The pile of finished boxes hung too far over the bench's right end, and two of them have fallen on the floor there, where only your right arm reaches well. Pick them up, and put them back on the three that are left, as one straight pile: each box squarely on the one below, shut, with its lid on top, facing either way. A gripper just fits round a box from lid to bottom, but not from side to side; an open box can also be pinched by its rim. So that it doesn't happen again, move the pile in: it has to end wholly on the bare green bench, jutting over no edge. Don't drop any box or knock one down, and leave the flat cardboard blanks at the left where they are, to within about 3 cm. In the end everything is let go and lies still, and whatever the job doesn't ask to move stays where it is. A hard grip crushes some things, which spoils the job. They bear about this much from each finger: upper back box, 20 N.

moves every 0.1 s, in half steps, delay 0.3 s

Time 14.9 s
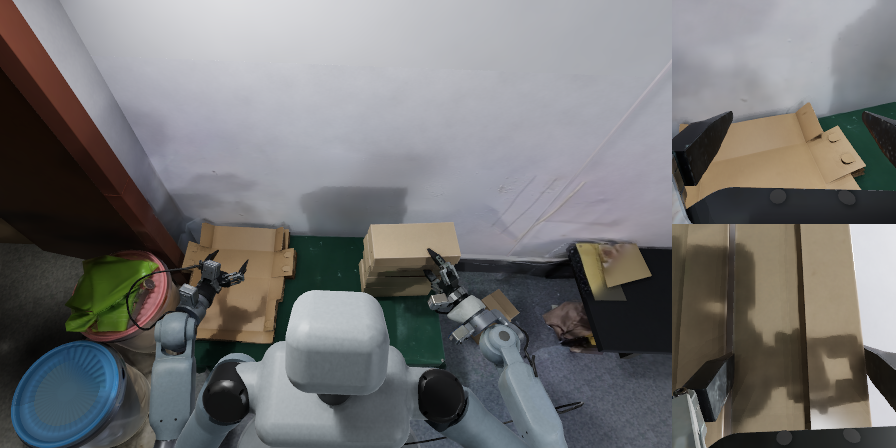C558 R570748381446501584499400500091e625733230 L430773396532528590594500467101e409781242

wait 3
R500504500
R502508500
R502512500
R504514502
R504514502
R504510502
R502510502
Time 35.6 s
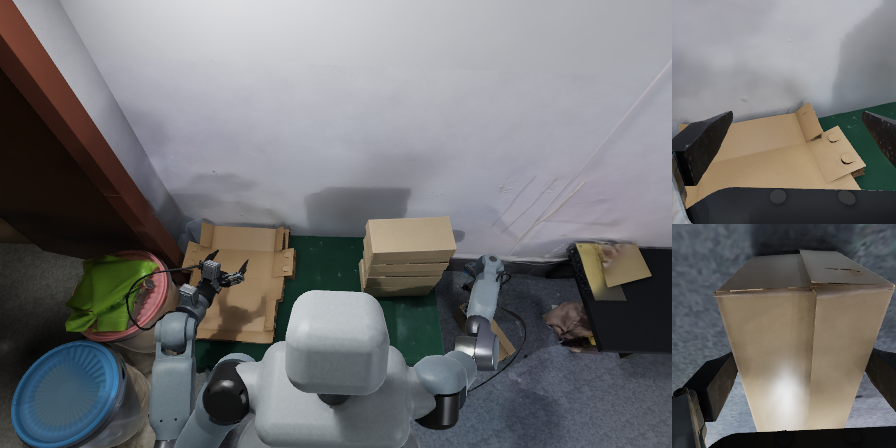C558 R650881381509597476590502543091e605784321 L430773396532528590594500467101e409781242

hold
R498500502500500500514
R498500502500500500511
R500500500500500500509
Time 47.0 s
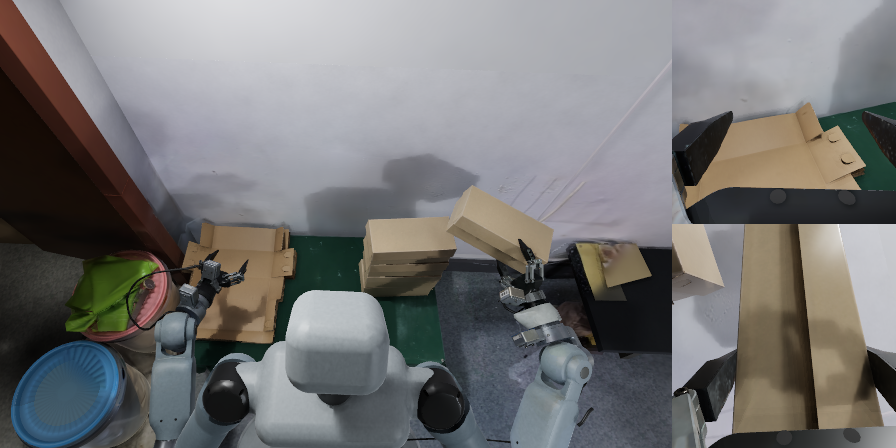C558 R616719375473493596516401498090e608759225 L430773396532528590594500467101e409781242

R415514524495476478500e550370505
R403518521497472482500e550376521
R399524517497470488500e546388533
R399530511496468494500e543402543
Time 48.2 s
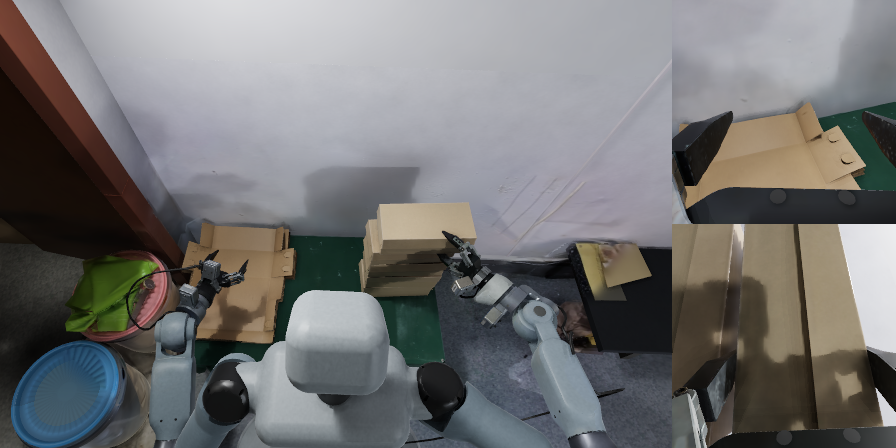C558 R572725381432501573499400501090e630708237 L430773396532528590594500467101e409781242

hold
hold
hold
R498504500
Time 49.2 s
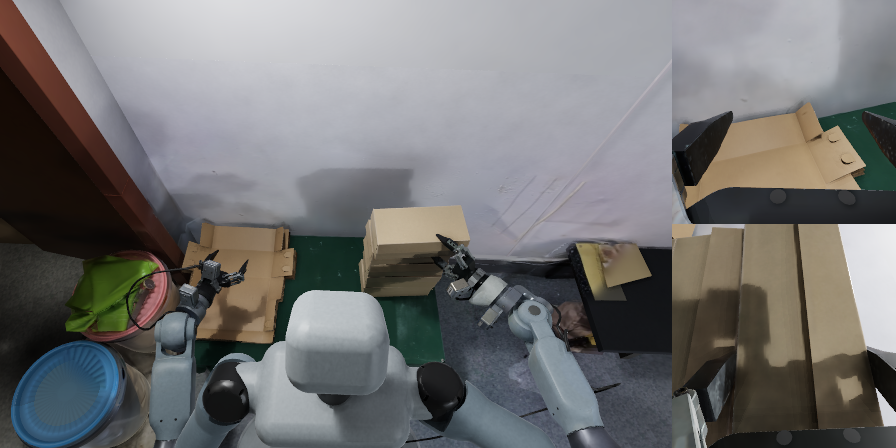C558 R570729380431501572500400501090e631711238 L430773396532528590594500467101e409781242

R500508500e499542492
R500504500
R500508500
R502512500
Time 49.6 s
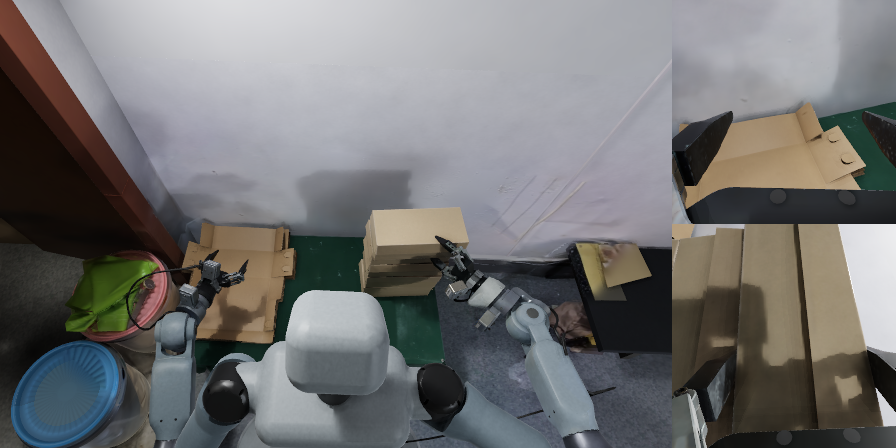C558 R570730380431500572501400501090e631715237 L430773396532528590594500467101e409781242

R502512500e498524496
R500500500500500500500
R500500500
hold
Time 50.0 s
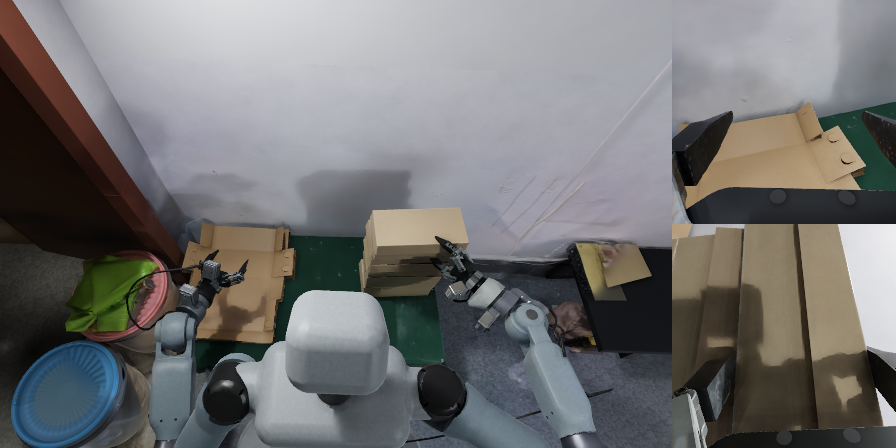C558 R570730380431499572501400500090e631718237 L430773396532528590594500467101e409781242

hold
hold
R500502500500500500514
R500502500500500500511
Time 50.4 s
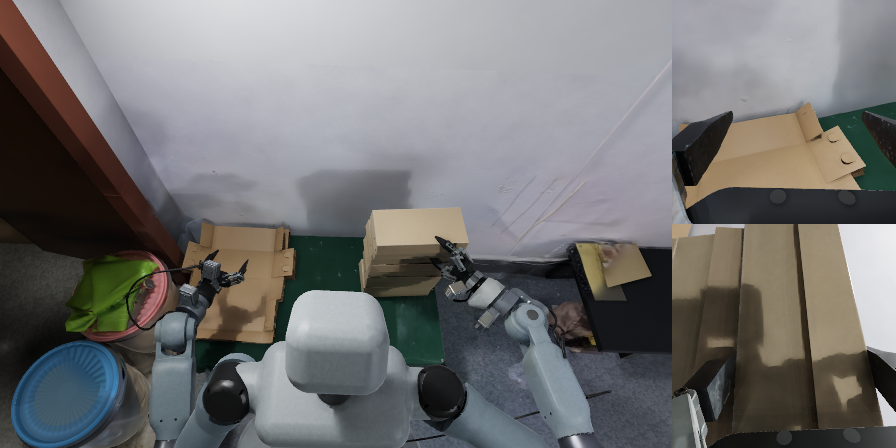C558 R570730380431499572501400500090e631721236 L430773396532528590594500467101e409781242

R500502500500500500509
hold
hold
hold
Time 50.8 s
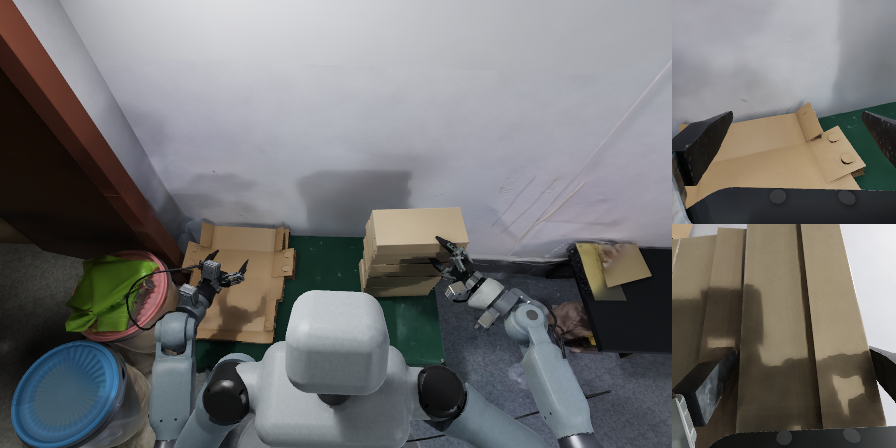C558 R570730380431499572501400500100e631721236 L430773396532528590594500467101e409781242

hold
R501498484
R502500468
R501500460
R499500460
R482484473
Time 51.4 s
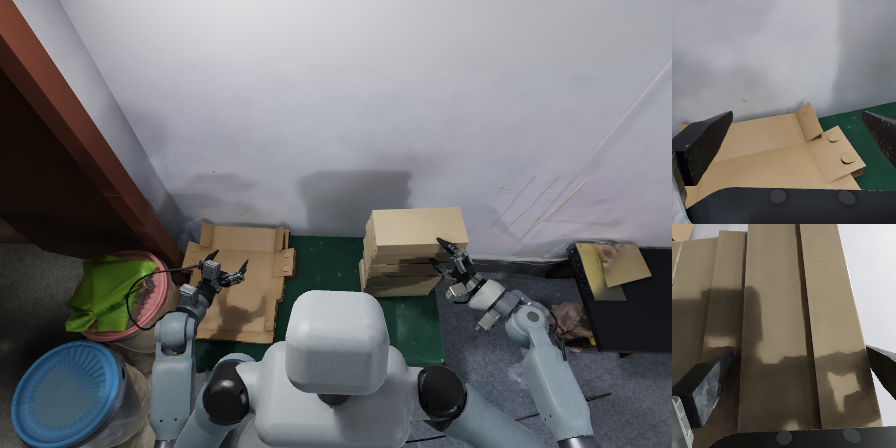C558 R570730377431499572501400500100e629720233 L430773396532528590594500467101e409781242

R463468486
R452464501
R451470511e513512515
R466480528e528516536
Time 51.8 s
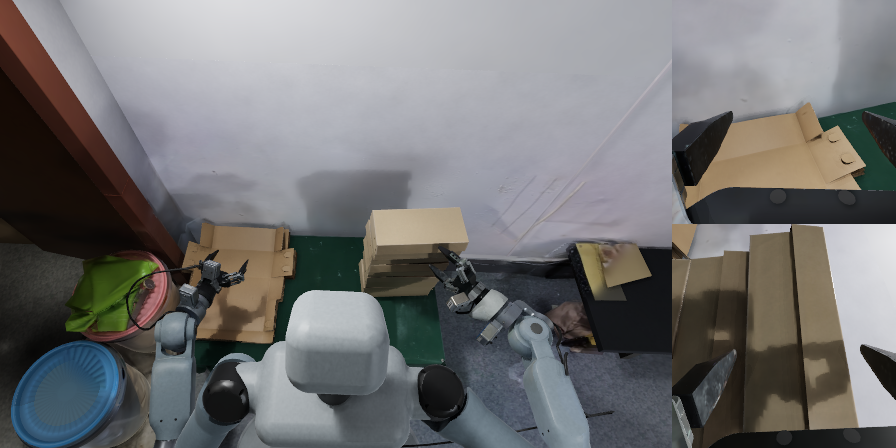C558 R568727372431499573501400500100e625720228 L430773396532528590594500467101e409781242

R483482541
R495488550
R500488552
R507478512
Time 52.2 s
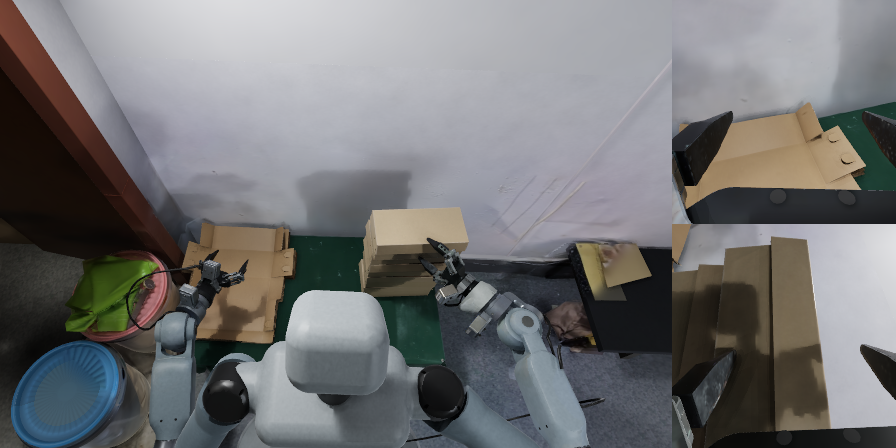C558 R561723379431499572501400500100e630721234 L430773396532528590594500467101e409781242

R516470473
R535452460
R545440459
R564428468
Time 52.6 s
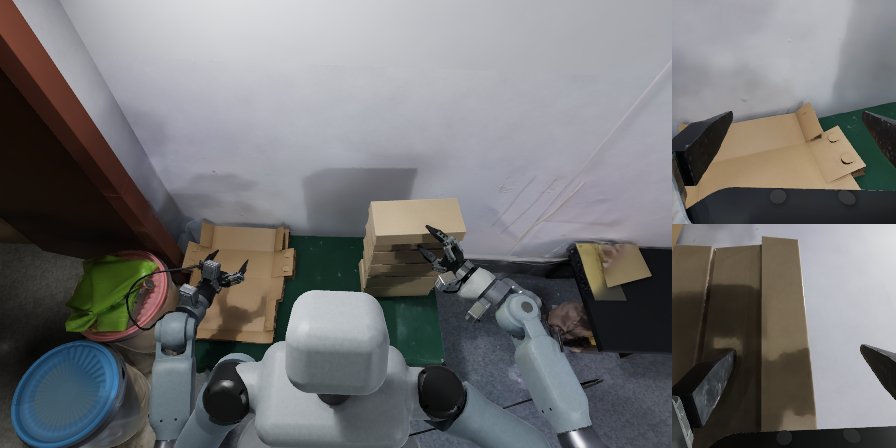C558 R563719380431499572501400500100e632721237 L430773396532528590594500467101e409781242

R572424473e482510477
R547454487e493514492
R520480499
hold
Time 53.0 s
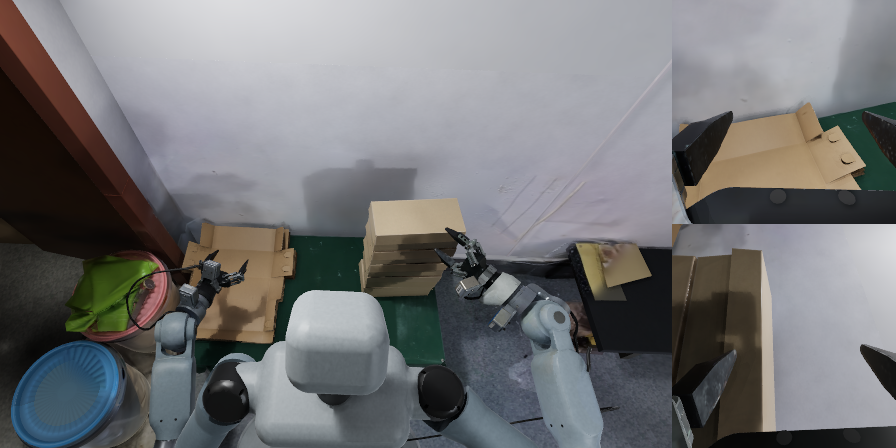C558 R573706372430500571502400501100e627722230 L430773396532528590594500467101e409781242

hold
hold
hold
hold
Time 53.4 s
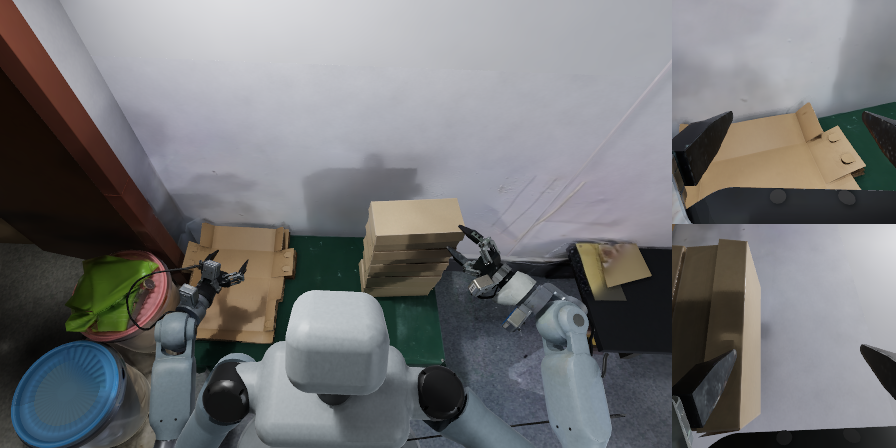C558 R575704372431499572501400500100e626723229 L430773396532528590594500467101e409781242

hold
hold
hold
hold
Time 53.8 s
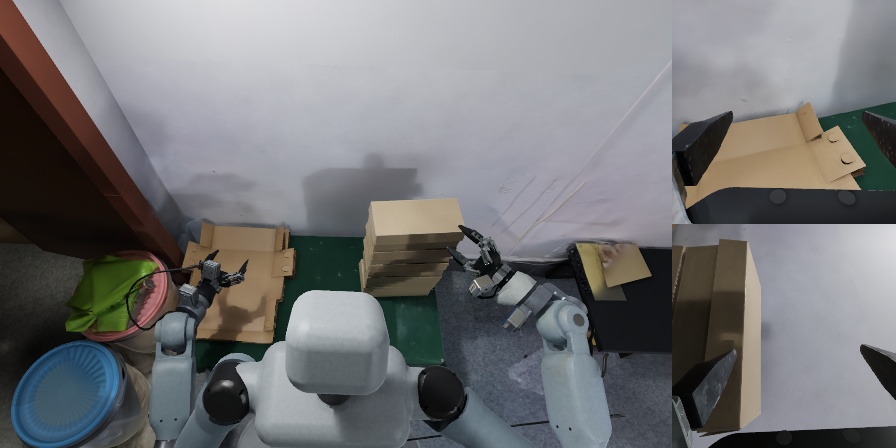C558 R575704372431499572501400500100e626723229 L430773396532528590594500467101e409781242

hold
hold
hold
hold
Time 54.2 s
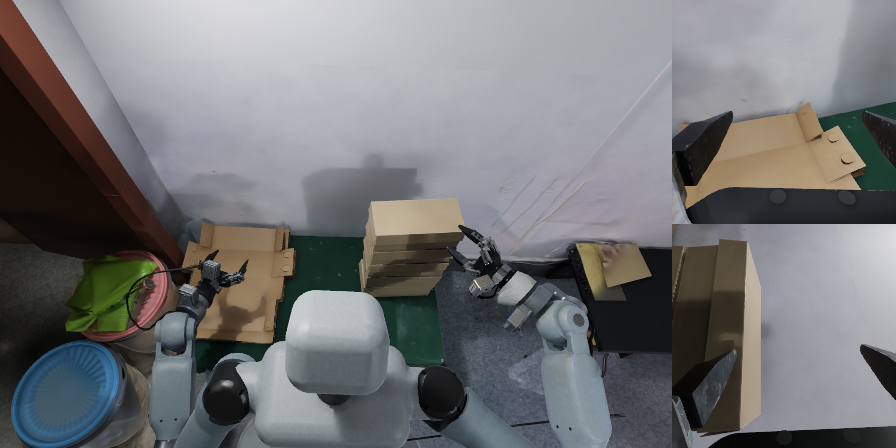C558 R575704372431499572501400500100e626723229 L430773396532528590594500467101e409781242

hold
hold
hold
hold
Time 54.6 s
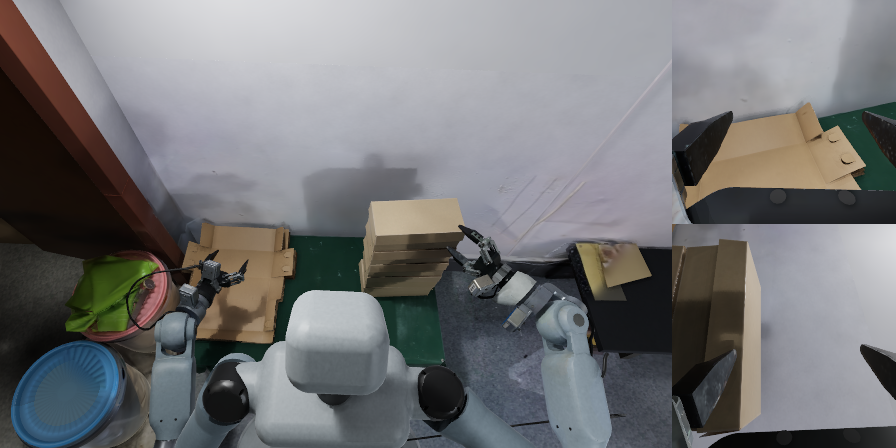C558 R575704372431499572501400500100e626723229 L430773396532528590594500467101e409781242

done
